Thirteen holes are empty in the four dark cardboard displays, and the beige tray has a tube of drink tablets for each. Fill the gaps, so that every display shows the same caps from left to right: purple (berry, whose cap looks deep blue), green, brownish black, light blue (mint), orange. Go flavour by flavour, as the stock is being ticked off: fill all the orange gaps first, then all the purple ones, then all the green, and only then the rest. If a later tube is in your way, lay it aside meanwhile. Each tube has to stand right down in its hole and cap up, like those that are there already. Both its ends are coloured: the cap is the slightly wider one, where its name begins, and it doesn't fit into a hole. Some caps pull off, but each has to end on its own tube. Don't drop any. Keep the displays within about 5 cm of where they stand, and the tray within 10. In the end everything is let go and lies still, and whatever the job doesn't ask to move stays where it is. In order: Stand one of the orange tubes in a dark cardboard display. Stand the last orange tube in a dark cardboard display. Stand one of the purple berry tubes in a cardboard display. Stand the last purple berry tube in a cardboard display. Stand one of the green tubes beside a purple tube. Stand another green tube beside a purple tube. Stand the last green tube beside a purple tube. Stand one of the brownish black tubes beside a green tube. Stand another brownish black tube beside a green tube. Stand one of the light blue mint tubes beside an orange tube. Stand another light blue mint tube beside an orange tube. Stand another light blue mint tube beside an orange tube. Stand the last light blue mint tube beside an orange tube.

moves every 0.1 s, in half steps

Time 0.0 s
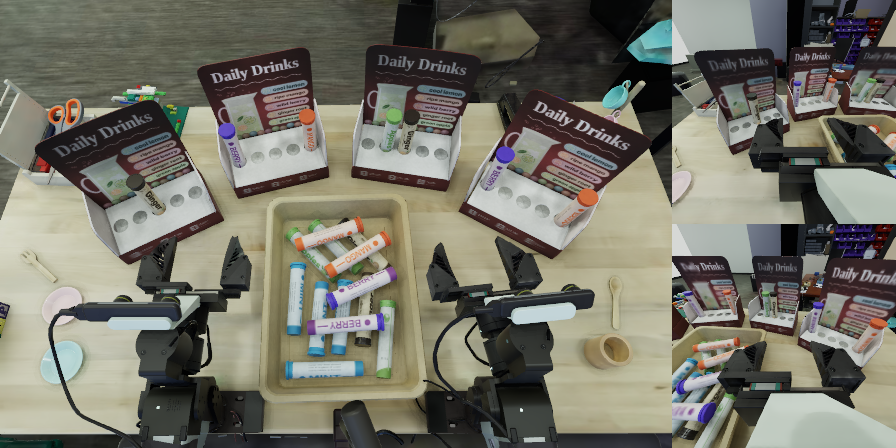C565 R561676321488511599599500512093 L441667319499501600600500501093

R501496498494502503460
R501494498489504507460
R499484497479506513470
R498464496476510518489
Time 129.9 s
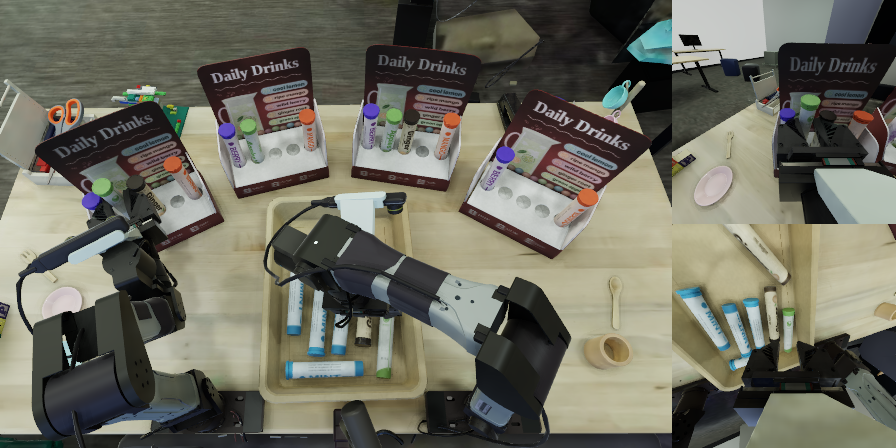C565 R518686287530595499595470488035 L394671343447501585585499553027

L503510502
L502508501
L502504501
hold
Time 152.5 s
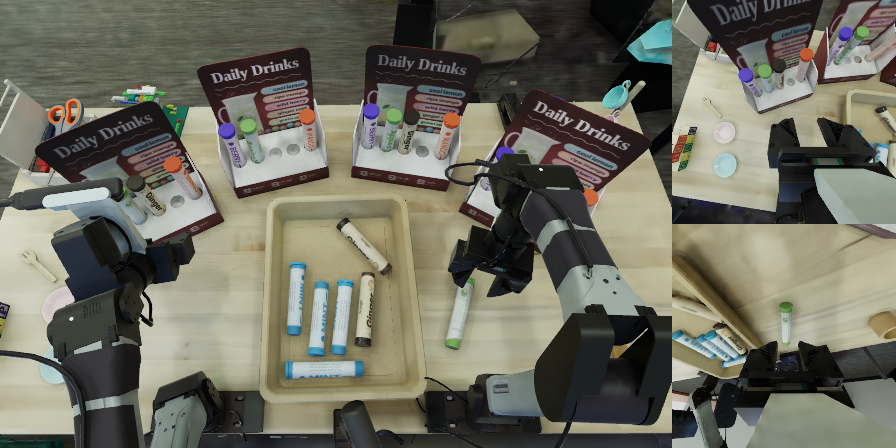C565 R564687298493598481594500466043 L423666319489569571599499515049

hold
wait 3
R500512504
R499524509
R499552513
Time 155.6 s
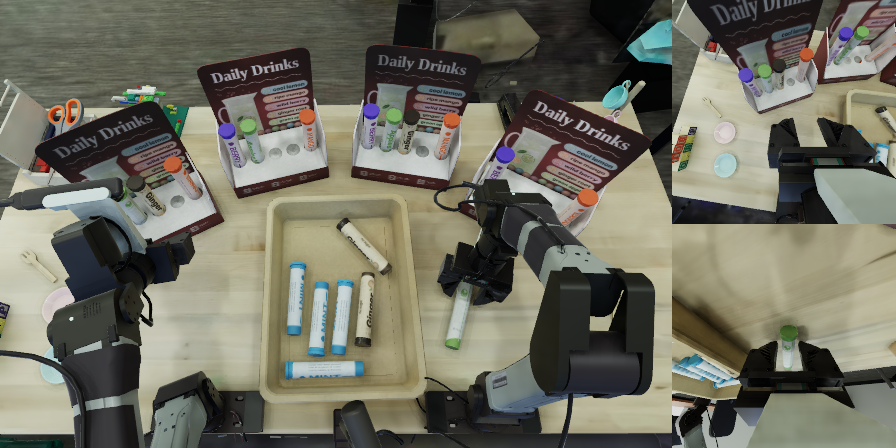C565 R564708300493598482594500466043 L423666319489569571599499515049

R500500500499500502466
R500500500499500502466
R500500500500500500483
R498500499500500500484
R500500500500500500484
hold
R500472507503500499490 L509506505494498499495
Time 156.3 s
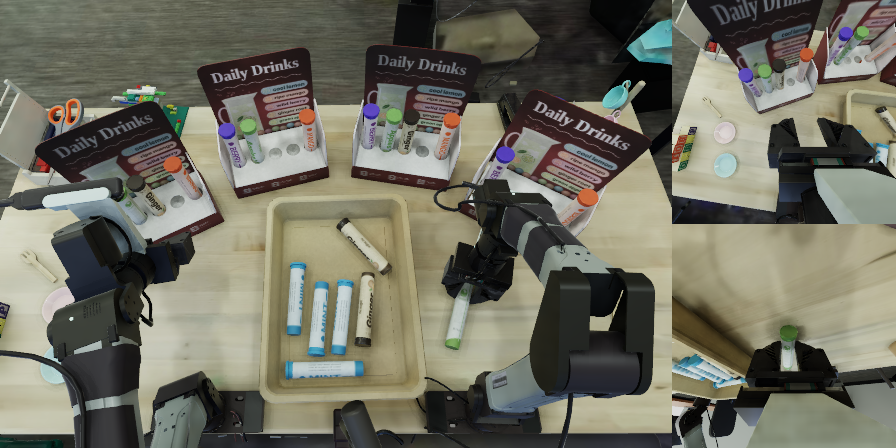C565 R564708300493598482594500466026 L423667319489569571599499515048

R501444514507498500490 L517512510487494495495
R505422519511500497490 L542510520476490489500
R511410520514502492490 L560506523471486483500
R511428509511502493490 L544504512477484487500
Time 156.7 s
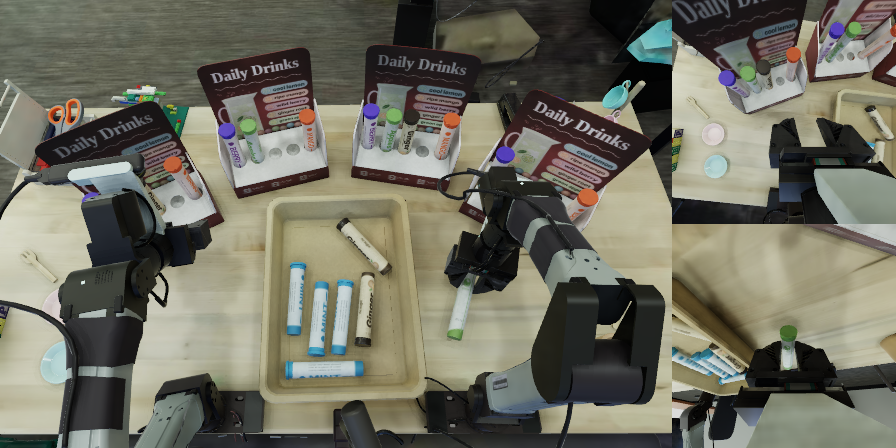C565 R564701304493599487594502466026 L432667325495576565599495514045

R510446503512504491490 L542508503475480488500
R508462502515504490490 L548512498470476487500
R508464509520504489490 L560508505470480487500
R509460512526504487490 L568514502470478487500
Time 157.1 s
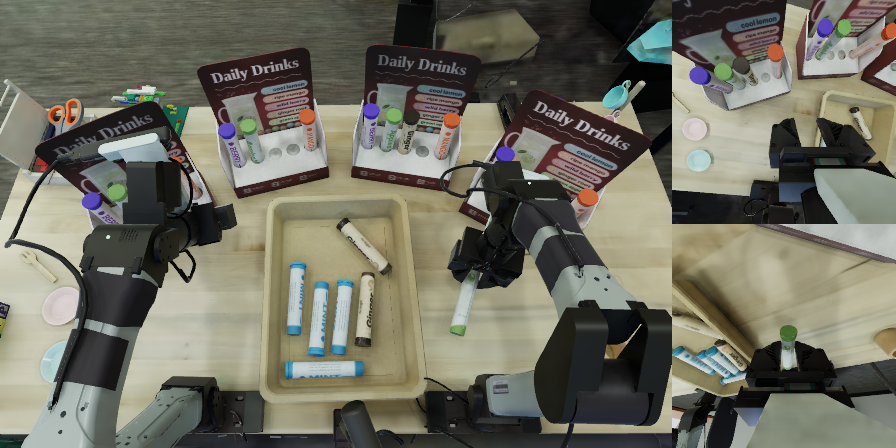C565 R565696305496600493594501465026 L443666329497583556598490519045

R511458513530506485490 L563518495467474490500
R514458515532506484490 L566520497464474491500
R512466516526506487490 L540518491472478496500
R516466521526506487490 L538520487471476497500
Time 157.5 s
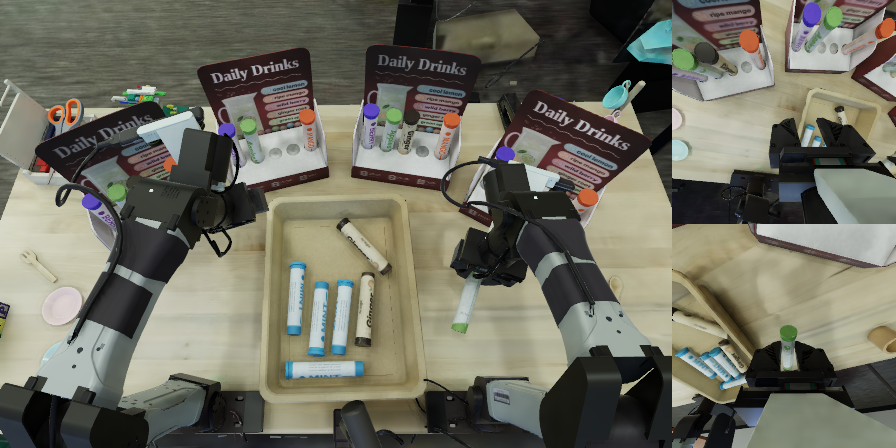C565 R565691305501600504593500463026 L455668332499589545595487528045

R517464523529506486490 L544520484471476497500
R520458525535506483490 L564518493469478498500
R517462523530504485490 L545520487474482501500
R519462527531506486490 L541522482474480501500
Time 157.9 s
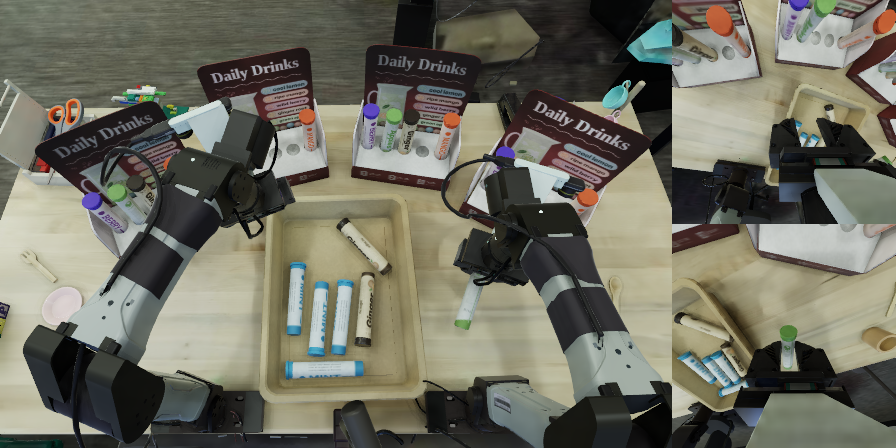C565 R567688306507599515593499462026 L466669335500593536593486535045

R520462533534506485490 L544522479471478502500
R524458535540508484490 L561522487469478501500
R520460533534506485490 L545524482473484503500
R520458537537506484490 L541528473471484502500
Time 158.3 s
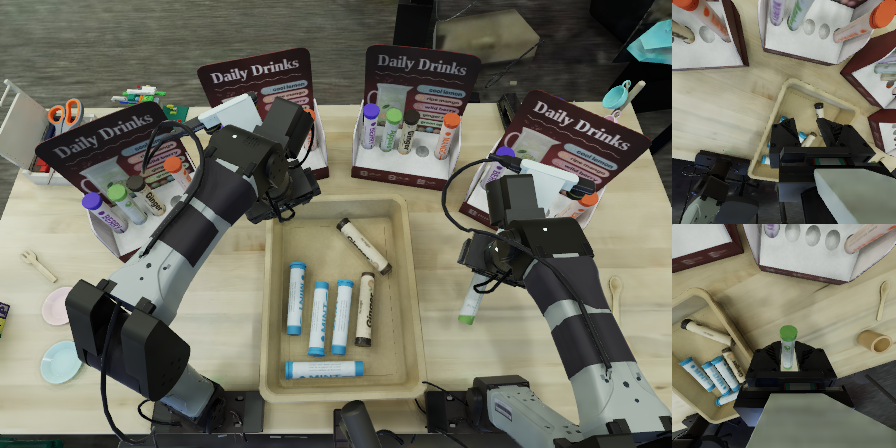C565 R568685307512596525592499461026 L477671338501596529590487543045

R523458541537508484490 L547526471471482502500
R524452542542508483490 L564526477469480501500
R524454539538508487490 L550526473473486503500
R523450541540508486490 L546530469470484504500
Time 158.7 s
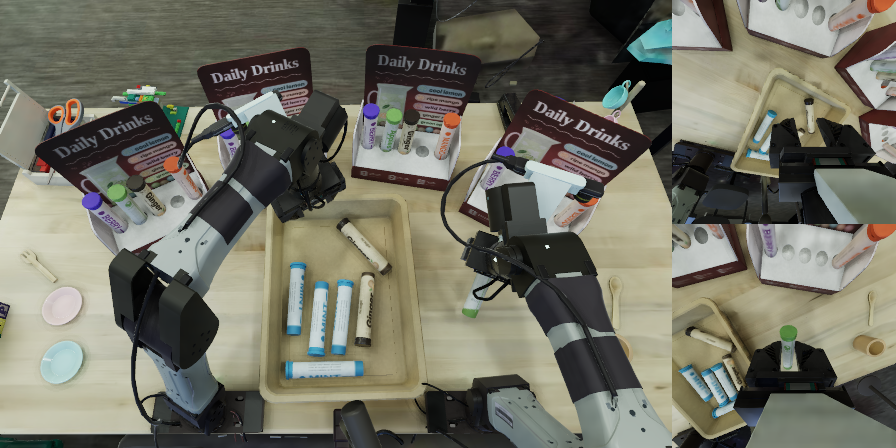C565 R570682309517592536591498460026 L489673339502598522586487549045

R523448544541508485490 L544530463467482504500
R525444545547508483490 L561532471467480502500
R522448543540508486490 L541532466470486504500
R526440547544510484490 L540538459469486505500
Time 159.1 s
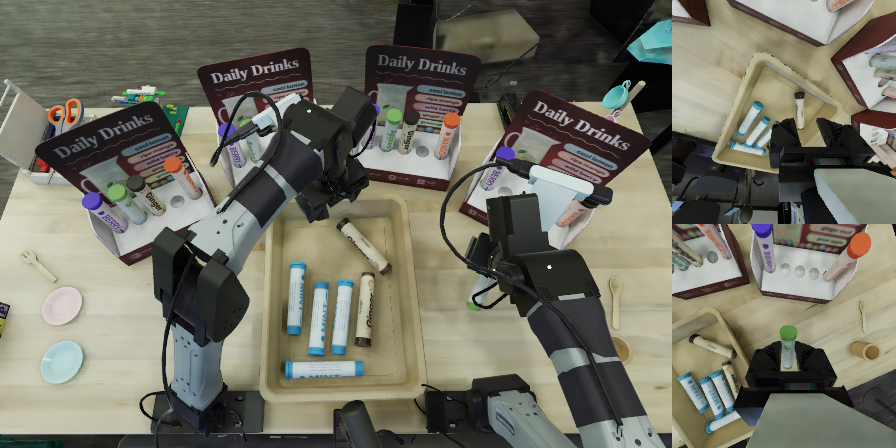C565 R572680311523586546591498459026 L500676340504599514582488556045

R528434551549512482490 L540538459467484504500
R528434548549510482490 L543536465469484505500
R531422550557512482490 L541546461469486505500
R533410558563514479490 L529552457468488507500
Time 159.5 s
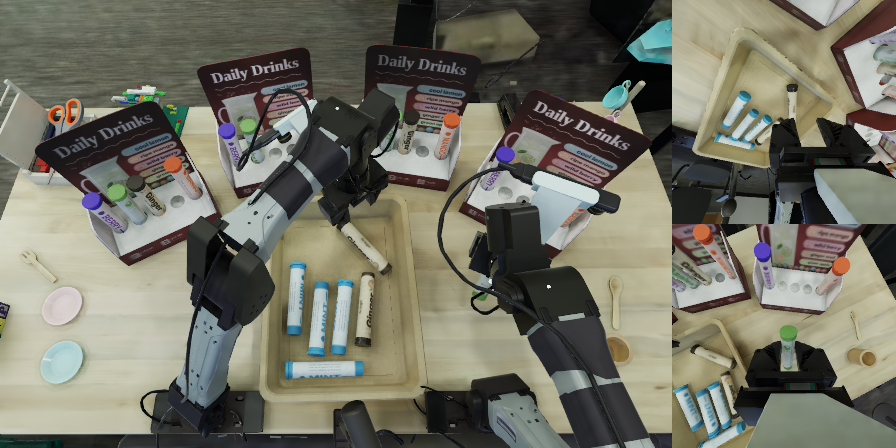C565 R575677315529577557590498457026 L509680341507599507578490562045

R533402563569516477490 L509550461473490507500
R536394565571516477490 L496548467475494507500
R538388570575518479490 L486536469480496507500
R538384575576518477490 L482530471483498509500
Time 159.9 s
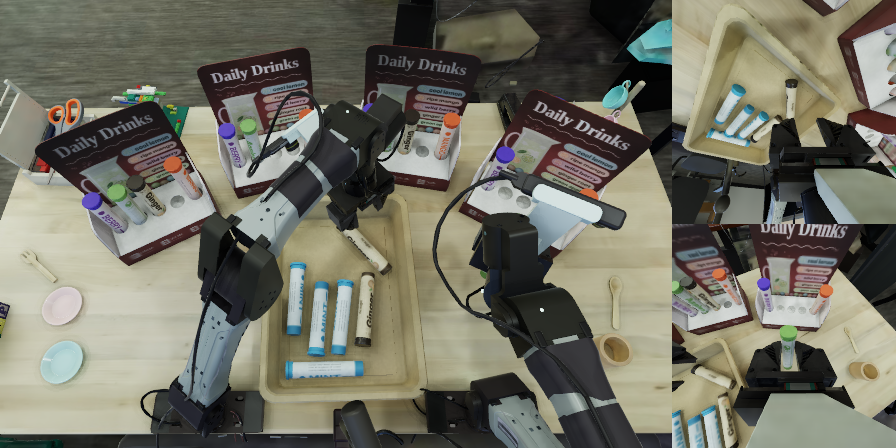C565 R578672321539559571588499453026 L512683340509600503576491564045

R532394581571516481490 L482528471484498512500
R526400580565514484490 L481524473484500512500
R522408570554512490490 L479524472484500512500
R518416561548510493490 L478524474485500510500
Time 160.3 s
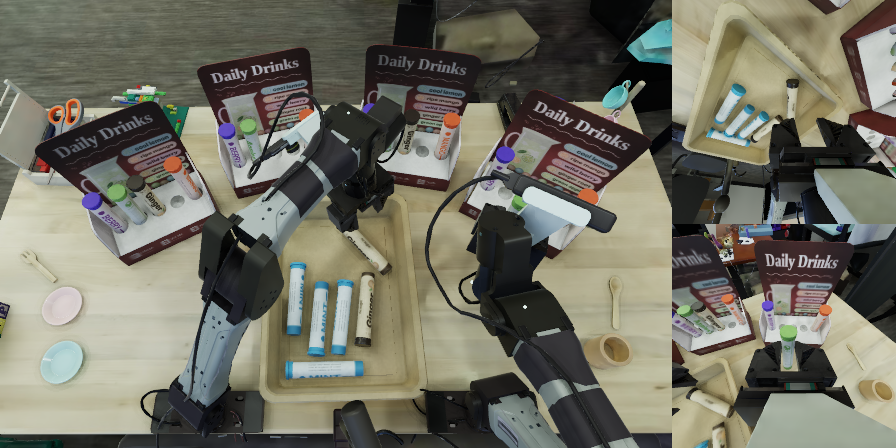C565 R580669330544544579587500451026 L512685339508600501576493564045

R517422551541510496490 L481520473487500511500
R519430543537510496490 L483514477489500507500
R520436537533510498490 L488508484492500507500
R519440532532510497490 L492506491495500504500
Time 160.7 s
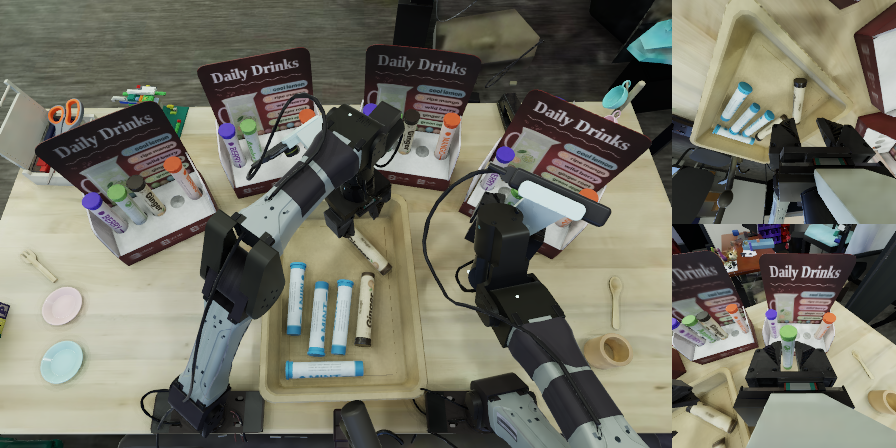C565 R580668335545538581587502451026 L510687336505600496576499565045

R518442529531508499490 L496504495
R518444529529508498490
R518446529528508500490
R514444524528506500490
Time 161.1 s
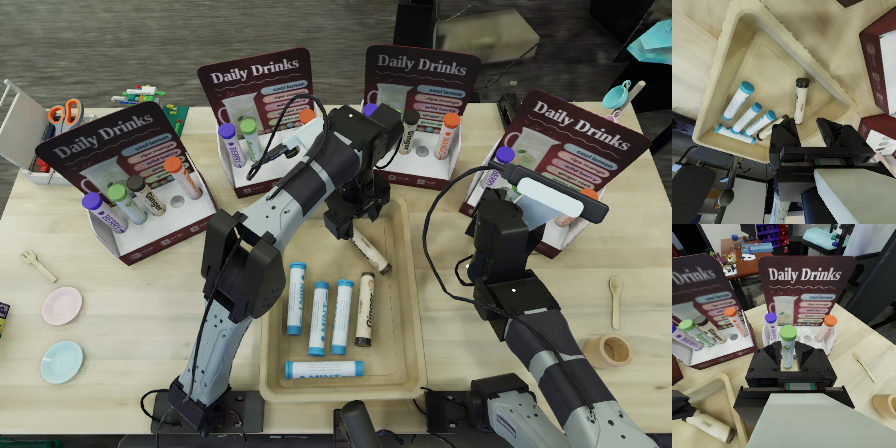C565 R581669338546537581586502450026 L510687336504600495576500565045

R512442519527506502490 L501496503
R510440515525504501490 L501496503
R510442515525504501490 L501496503
R508442514525504501490 L501496503
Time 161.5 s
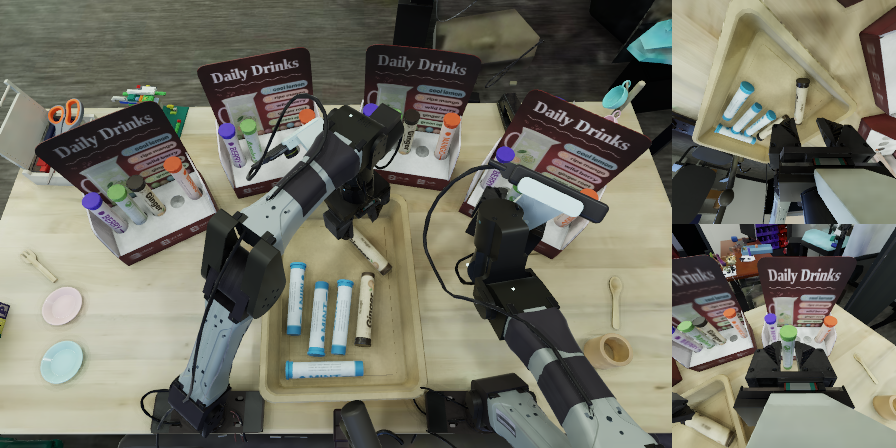C565 R582669338547536581586502449026 L510687336504600495576500565045

R508442514525504501490 L501496503
R507448511522504501490 L501496503
R507454508520504502490 L501496503
R506464506515504502490 L501496503
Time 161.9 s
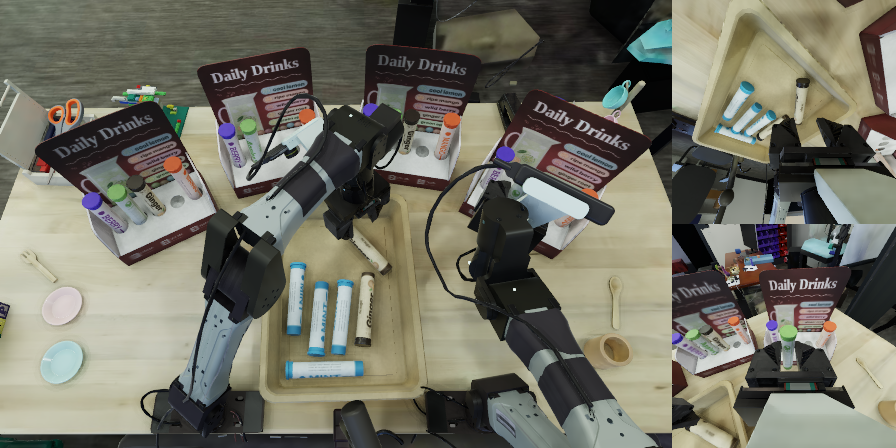C565 R582665340547530583586506449026 L510687336504600495576500565045

R502474504512502500490
R503484502505502499490
R502492501
hold
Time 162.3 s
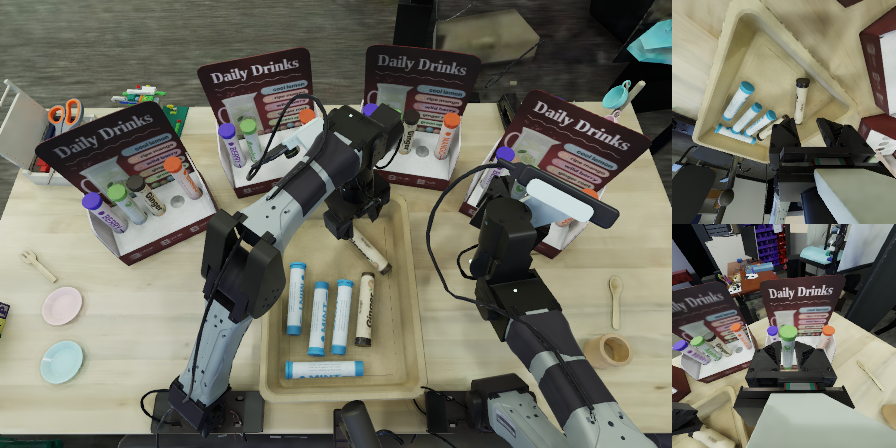C565 R583662340548527584585508449026 L510687336504600495576500565045

hold
L502496501
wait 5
R501504505500500500490
R506508513503500499490
R516516525508500498490
R522524538511500497490
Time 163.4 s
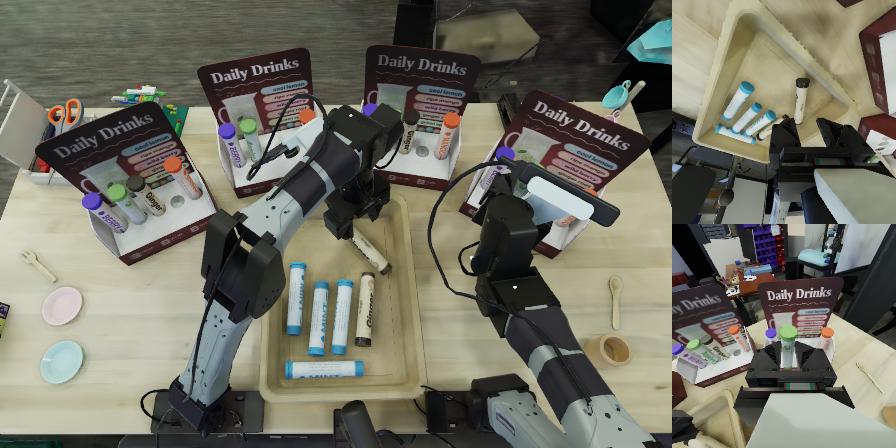C565 R585662342550525583584508447027 L510687336504600495576500565045

R521536547514498496490
R518538549516496496490
R510522538515496497490
R506508534518494497490
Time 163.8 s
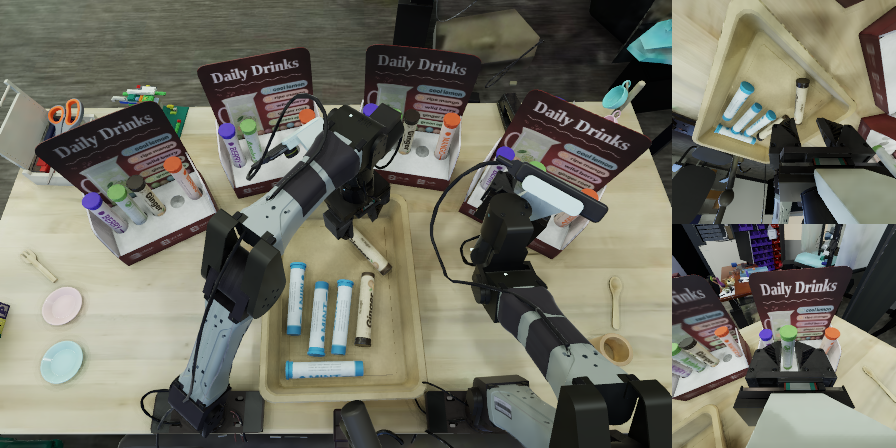C565 R589669348552522583584507445027 L510687336504600495576500565045

R505498531520494498490
R507508527517496498490
R503514518510496499490
R501514514510494499490
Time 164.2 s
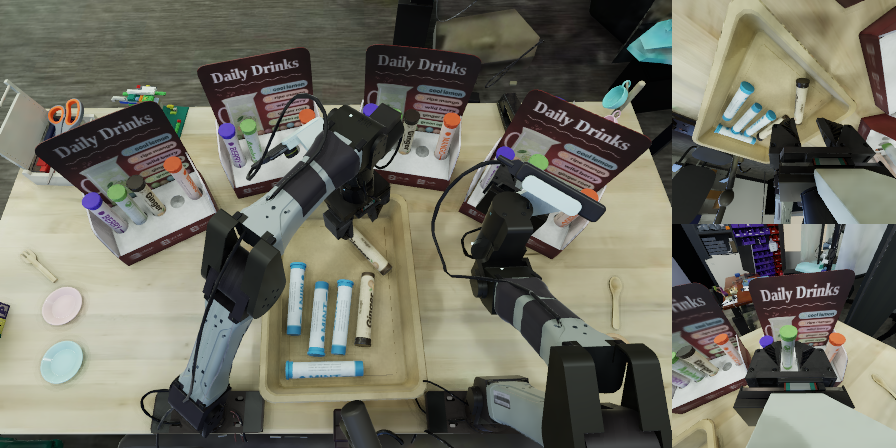C565 R591670353553516584583509446027 L510687336504600495576500565045

R500510512510494499490
R502518513507496500490
R500520512504496500490
R500520512504494500490
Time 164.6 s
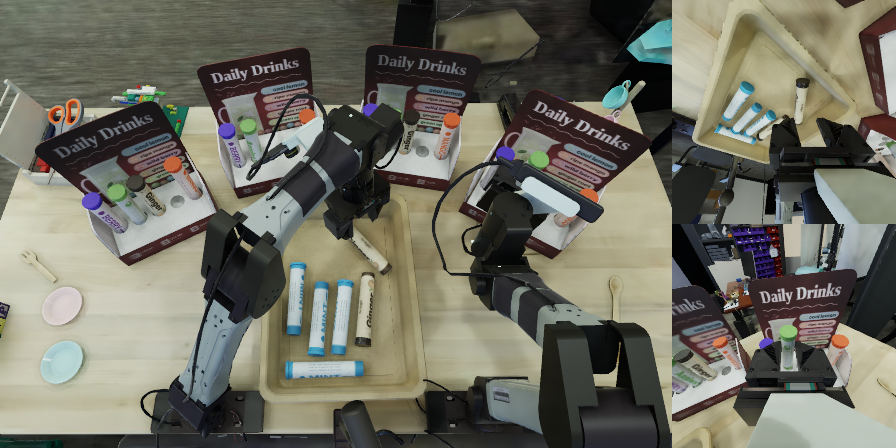C565 R592671355553513584583510446027 L510687336504600495576500565045

R501516510505494499490
R500514507504494500490
R495512504503494499490
R493512500
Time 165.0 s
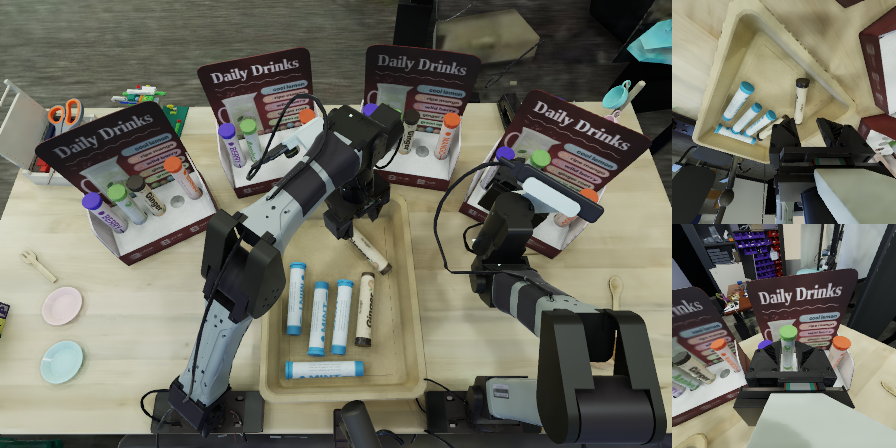C565 R593671356553511584584511446027 L510687336504600495576500565045

R494514499
R494518499
R492520498
R494518499
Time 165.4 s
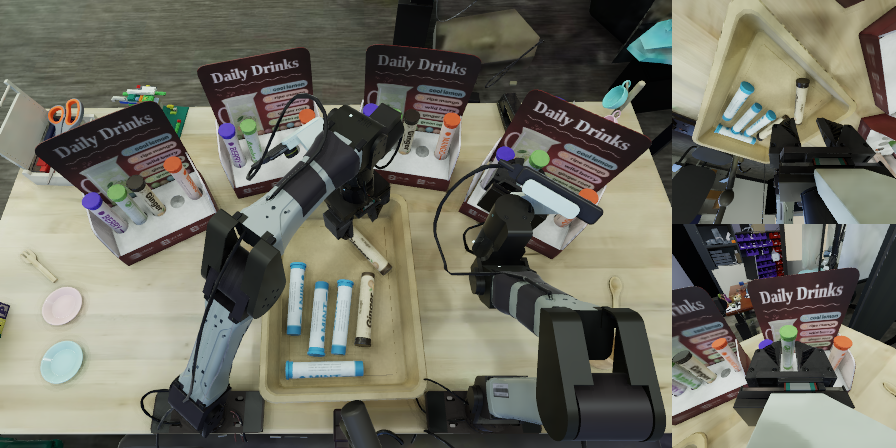C565 R593672356552511585584511447027 L510687336504600495576500565045

R497512498
hold
hold
hold
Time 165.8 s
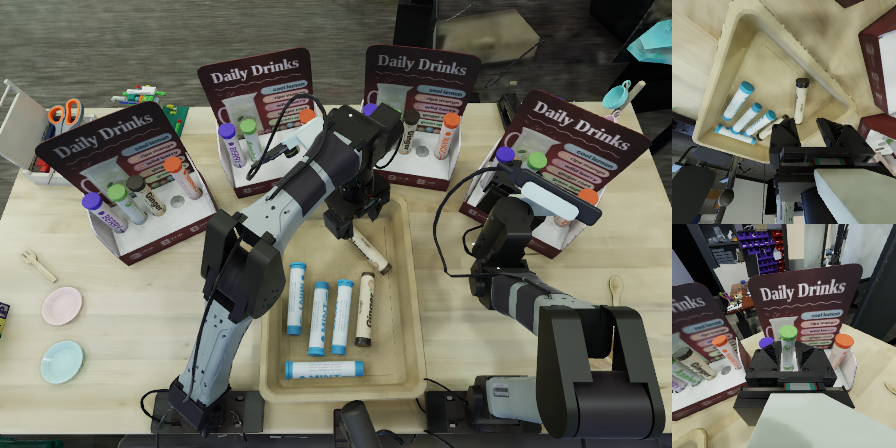C565 R592672356551511586585511448027 L510687336504600496576500565045

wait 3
R502506497 L501514503498500499500
R504512493497502501490 L502526504497500498500
R503514495 L504556505491498495500
R501514498496502500490 L503584499487500495500
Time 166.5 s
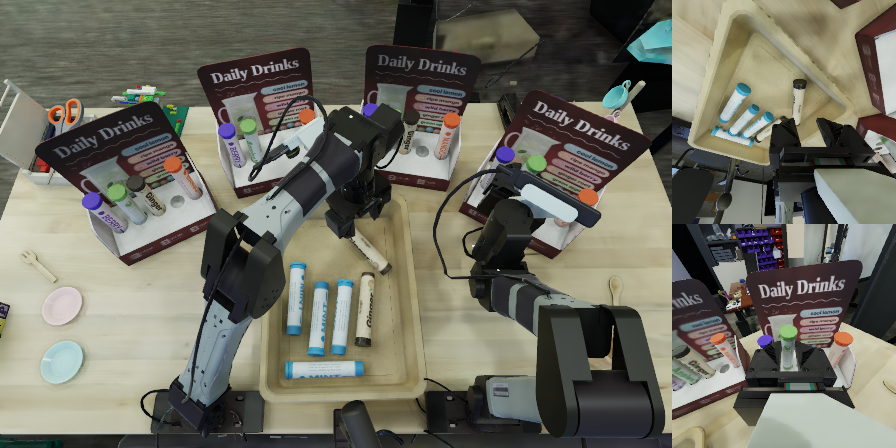C565 R593674355551512585585511448027 L511689337505600496576498565045

R502512501 L500598496483498493500
R502510501497502501490 L501598498484498491500
R503506499 L504576500487500490500
R503508499497502501490 L505566499488500493500
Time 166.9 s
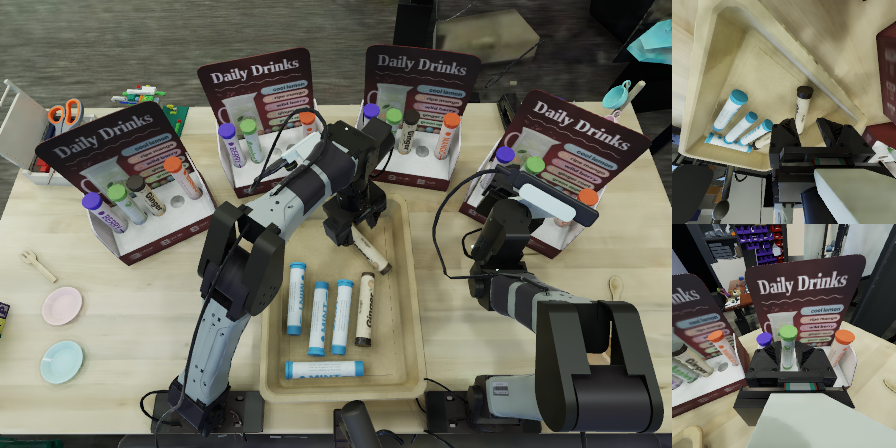C565 R593675356551513585585510448027 L510698337509599493575498566045

R502514501 L503566495487500495500
R502514508 L497568489486500496500
R501510514 L493570484484500500500
R501510514496502500490 L492560486484500500500
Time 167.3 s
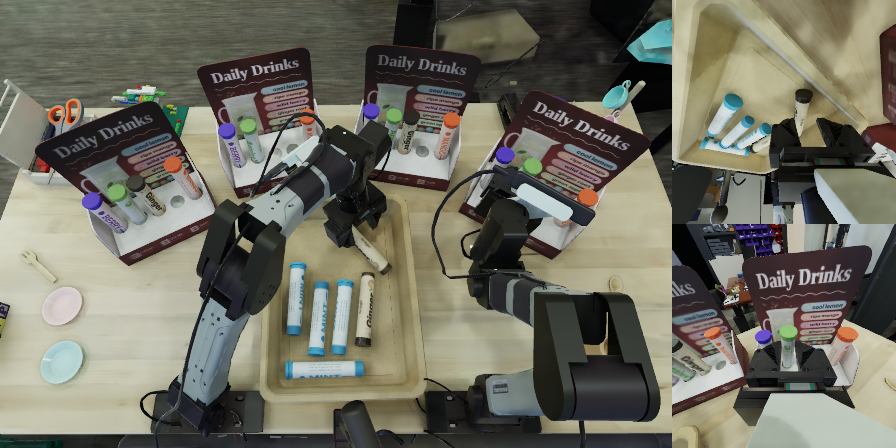C565 R593678356551515585585509448027 L511701338512599493575496566045

R503506515496502500490 L494552487486500501500
R501502514 L493550484486500501500
R501504510497502501490 L491550483485500503500
R500506507496502500490 L489550482484500504500
